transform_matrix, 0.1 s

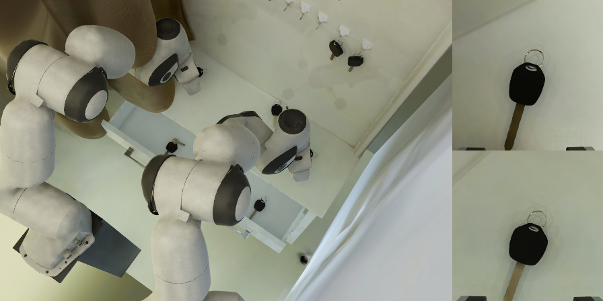R 545 -192 207, 10 -10 -99, -71 -70 0, 53. L 561 227 209, 6 -4 -100, -46 -89 0, 49. Camera 45 -295 1781, 24 16 -96, 57 -82 0
right matrix: 0.696 -0.712 0.098 0.545 -0.704 -0.703 -0.103 -0.192 0.142 0.002 -0.990 0.207; gripper: 0.053
left matrix: 0.885 -0.461 0.062 0.561 -0.459 -0.887 -0.037 0.227 0.072 0.004 -0.997 0.209; gripper: 0.049

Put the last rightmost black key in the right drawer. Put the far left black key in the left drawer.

right matrix: 0.664 -0.741 0.094 0.559 -0.734 -0.671 -0.106 -0.204 0.142 0.002 -0.990 0.194; gripper: 0.054
left matrix: 0.898 -0.430 0.097 0.579 -0.427 -0.903 -0.049 0.218 0.109 0.003 -0.994 0.195; gripper: 0.050
